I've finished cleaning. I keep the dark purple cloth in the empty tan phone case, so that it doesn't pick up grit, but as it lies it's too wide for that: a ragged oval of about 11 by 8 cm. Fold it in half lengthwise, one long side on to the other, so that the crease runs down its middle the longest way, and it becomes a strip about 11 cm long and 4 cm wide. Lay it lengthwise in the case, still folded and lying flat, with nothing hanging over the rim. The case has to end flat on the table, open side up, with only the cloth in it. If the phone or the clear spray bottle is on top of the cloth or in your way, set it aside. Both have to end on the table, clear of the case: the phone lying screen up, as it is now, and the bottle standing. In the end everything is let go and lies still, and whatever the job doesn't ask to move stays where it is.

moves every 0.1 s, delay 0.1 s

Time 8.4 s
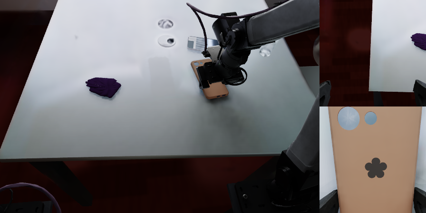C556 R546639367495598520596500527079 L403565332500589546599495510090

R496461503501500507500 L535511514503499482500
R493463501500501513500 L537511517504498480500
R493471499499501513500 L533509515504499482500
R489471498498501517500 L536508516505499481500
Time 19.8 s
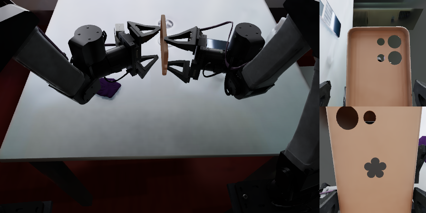C556 R503599359401501515501600498079 L500601370583502556501400502089

L500498501
L500498501
L500498501
L501498501
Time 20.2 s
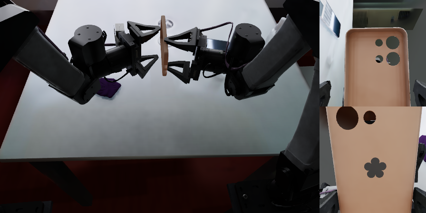C556 R503599359401501515501600498079 L500601370583502556501400502089

hold
hold
hold
hold
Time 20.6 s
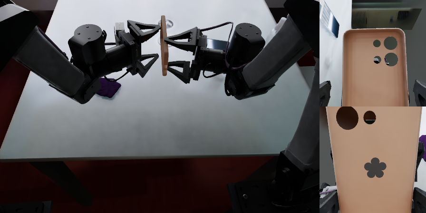C556 R503599359401501515501600498079 L500600371583501556500400501089

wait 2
L501501502
L503501503499501500500
L504502504
L505505504
L506509503497502500500
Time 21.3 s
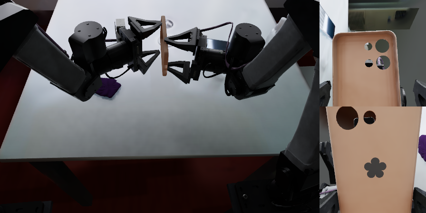C556 R503599359401501515501600497079 L501597372583498556498400498089

L506513503496502501500
L506516504495502501500
L506520504494502501500
L505523502494502502500
